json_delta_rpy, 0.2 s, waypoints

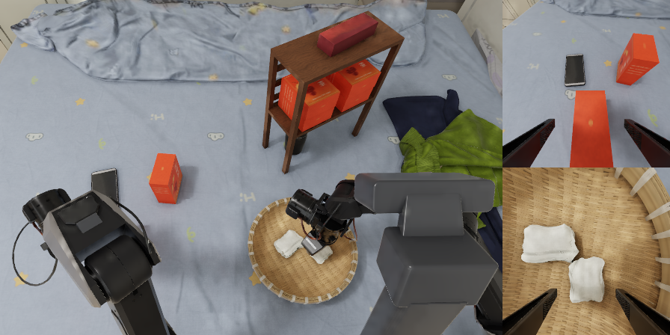R 273 -17 62, 3 -6 -100, 58 -81 6, 67. L 291 514 152, 47 7 -88, 14 -99 0, 80. Camera 0 194 876, 53 -4 -85, -4 -100 2

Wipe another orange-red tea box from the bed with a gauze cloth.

{"right": {"position": {"x": 1.8, "y": -0.2, "z": -3.1}, "rotation": {"roll": 0.2, "pitch": 0.0, "yaw": 0.0}, "grip": 0.70}, "left": {"position": {"x": 0.0, "y": -0.1, "z": 0.1}, "grip": 0.86}}
